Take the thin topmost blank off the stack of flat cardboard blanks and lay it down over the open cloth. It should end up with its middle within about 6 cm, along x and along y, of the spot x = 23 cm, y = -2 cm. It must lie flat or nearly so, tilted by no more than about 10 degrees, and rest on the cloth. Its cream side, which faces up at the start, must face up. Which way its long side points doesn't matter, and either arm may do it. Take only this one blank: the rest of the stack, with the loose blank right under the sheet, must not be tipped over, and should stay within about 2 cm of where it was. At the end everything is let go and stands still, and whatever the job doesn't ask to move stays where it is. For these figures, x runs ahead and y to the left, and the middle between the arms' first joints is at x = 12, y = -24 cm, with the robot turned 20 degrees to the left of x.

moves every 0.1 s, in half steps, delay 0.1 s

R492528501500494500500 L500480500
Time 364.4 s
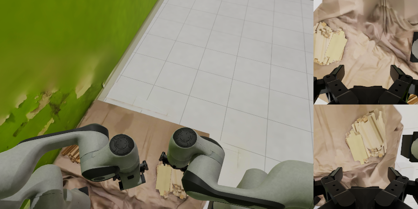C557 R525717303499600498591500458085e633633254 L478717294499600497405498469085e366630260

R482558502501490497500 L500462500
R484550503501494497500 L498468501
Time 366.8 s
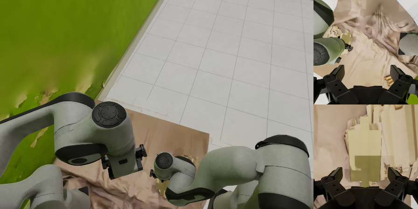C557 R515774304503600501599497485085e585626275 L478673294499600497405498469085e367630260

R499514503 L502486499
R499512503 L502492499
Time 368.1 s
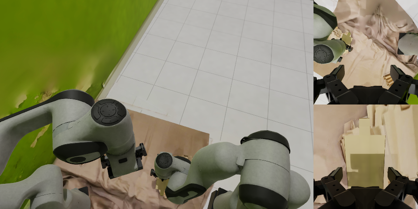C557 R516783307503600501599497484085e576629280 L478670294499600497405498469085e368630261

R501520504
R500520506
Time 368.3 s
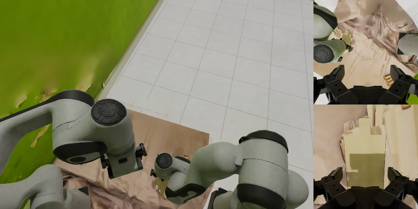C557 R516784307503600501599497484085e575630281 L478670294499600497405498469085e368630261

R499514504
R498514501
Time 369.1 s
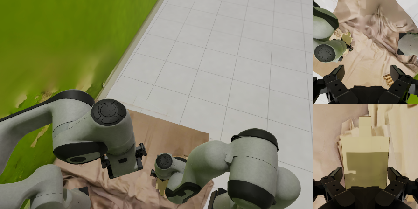C557 R516788308503600501599497484085e571631283 L478670294499600497405498469085e368630261

hold
R500500500502498499477
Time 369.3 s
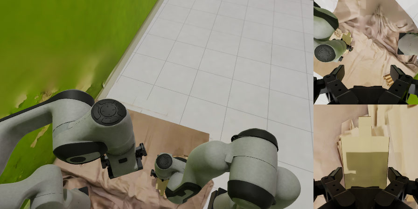C557 R516788308503600501599497485085e571631283 L478670294499600497405498469085e368630261

R500500500502498499477
R500500500500500500480
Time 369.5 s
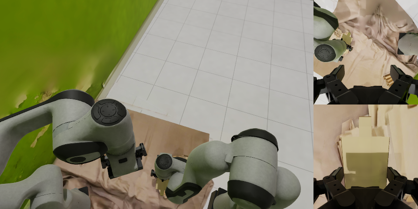C557 R516788308503600502599497485077e571631283 L478670294499600497405498469085e368630261

R500500500500500500488
R500502500500500500489
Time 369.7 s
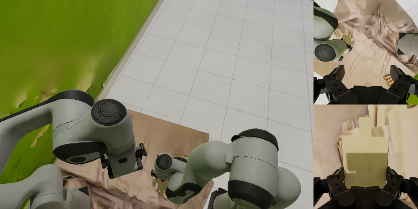C557 R516788308503600502599497485073e571631283 L478670294499600497405498469085e368630261

R500502500500500500489
hold
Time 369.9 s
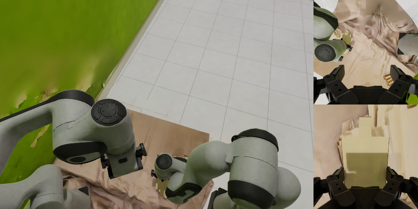C557 R516788308503600502599497485073e571631283 L478670294499600497405498469085e368630261

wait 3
R500490500
R500480500
R494460500
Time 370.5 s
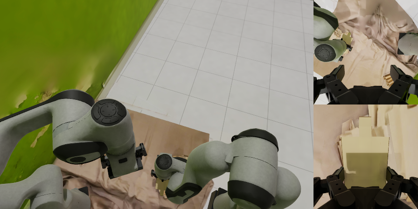C557 R516788308503600502599497485073e571631282 L478670294499600497405498469085e368630261

R485446501
R489462499
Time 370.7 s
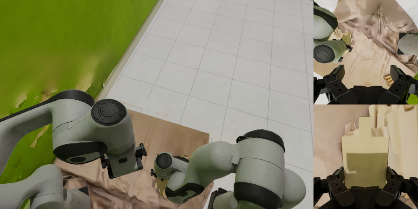C557 R515783308503600502599497485073e575630281 L478670294499600497405498469085e368630261

R497488499
R504506499
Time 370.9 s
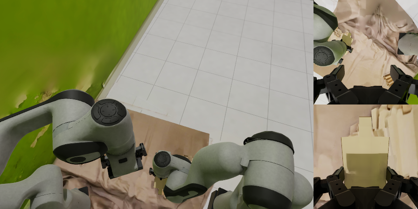C557 R514780308503600502599497485073e578628279 L478670294499600497405498469085e368630261

hold
R498496501
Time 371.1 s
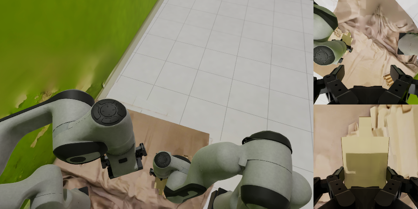C557 R514781308504600502599497485073e577629279 L478670294499600497405498469085e368630261

R498496501
hold
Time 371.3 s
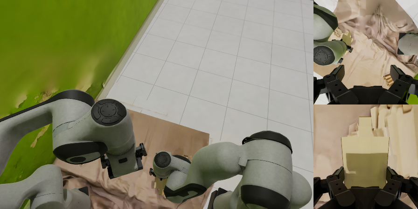C557 R514781308503600502599497485073e577629279 L478670294499600497405498469085e368630261

hold
hold
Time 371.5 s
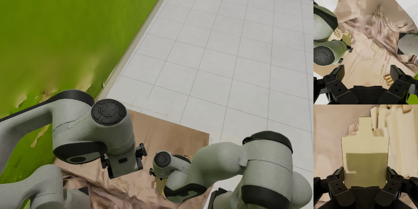C557 R514780308503600502599497485073e578629279 L478670294499600497405498469085e368630261

R472492503
R441486507
R421490510498500501490
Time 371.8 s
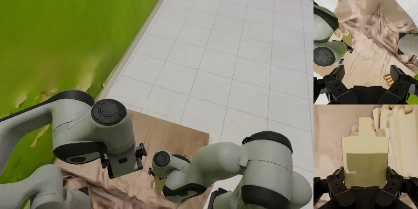C557 R511779308503600502599497485073e577629280 L478670294499600497405498469085e368630261

R425500509
R431502509
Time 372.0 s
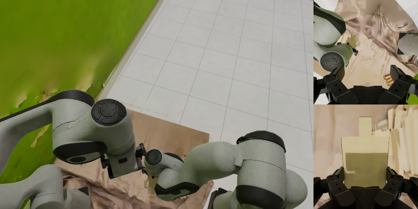C557 R503778309503600501599498485073e573630280 L478670294499600497405498469085e368630261

R455498505
R451500504501500502490
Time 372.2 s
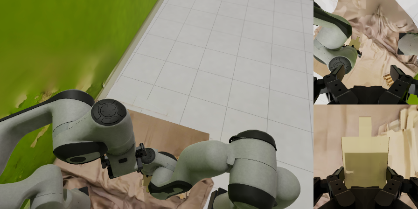C557 R496778310503600501599498485073e569632282 L478670294499600497405498469085e368630261

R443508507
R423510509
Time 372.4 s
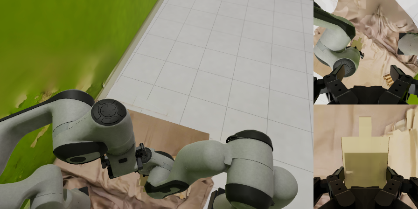C557 R492777311502600501599499486072e567633282 L478670294499600497405498469085e368630261

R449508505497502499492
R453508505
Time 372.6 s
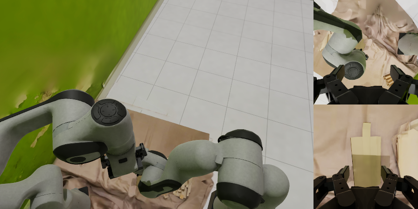C557 R484779312501600501599499485061e562635283 L478670294499600497405498469085e368630261

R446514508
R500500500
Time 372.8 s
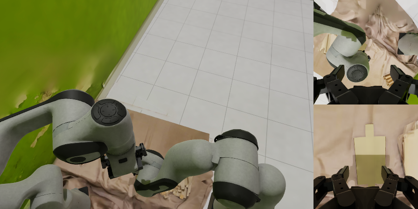C557 R480779312501600500599499485062e560637284 L478670294499600497405498469085e368630261

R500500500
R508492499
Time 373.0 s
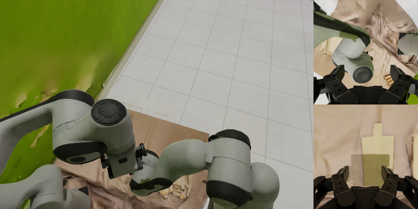C557 R479780312502600500599498485062e558638285 L478670294499600497405498469085e368630261

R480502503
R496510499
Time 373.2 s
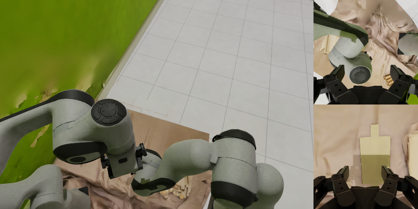C557 R478778313501600500599499485062e559637284 L478670294499600497405498469085e368630261

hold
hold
